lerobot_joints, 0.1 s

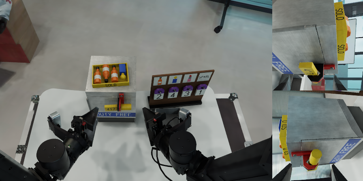R joints 49 92 18 63 23 90, 297 -56 181, 87 43 -23, -18 -16 -97, 48. L joints -41 97 10 81 -15 -83, 301 97 181, 89 -44 -15, 8 -17 98, 52. Camera -28 -5 780, 57 -3 -82, -4 -100 1
{"right_j1.pos": 48.8, "right_j2.pos": 92.3, "right_j3.pos": 17.9, "right_j4.pos": 62.8, "right_j5.pos": 23.1, "right_j6.pos": 90.1, "right_grip.pos": 55, "left_j1.pos": -41.4, "left_j2.pos": 96.6, "left_j3.pos": 10.0, "left_j4.pos": 80.6, "left_j5.pos": -14.7, "left_j6.pos": -82.8, "left_grip.pos": 59}

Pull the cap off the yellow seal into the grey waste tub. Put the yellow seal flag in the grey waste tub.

{"right_j1.pos": 51.6, "right_j2.pos": 100.1, "right_j3.pos": 22.2, "right_j4.pos": 66.9, "right_j5.pos": 24.7, "right_j6.pos": 99.7, "right_grip.pos": 54, "left_j1.pos": -43.6, "left_j2.pos": 105.8, "left_j3.pos": 11.8, "left_j4.pos": 89.3, "left_j5.pos": -15.4, "left_j6.pos": -91.9, "left_grip.pos": 57}
